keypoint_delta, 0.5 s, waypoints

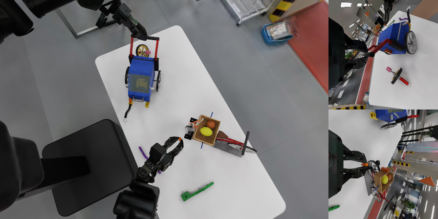R 68 770 46, 60 55 58, 77 -22 -60, 13. L -93 683 533, 69 59 -41, 12 47 87, 16. Camera 899, 0 97 24, 100 0 0

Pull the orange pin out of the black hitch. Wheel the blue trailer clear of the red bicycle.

R485502497479529483463523518 L500500500498492486502507514
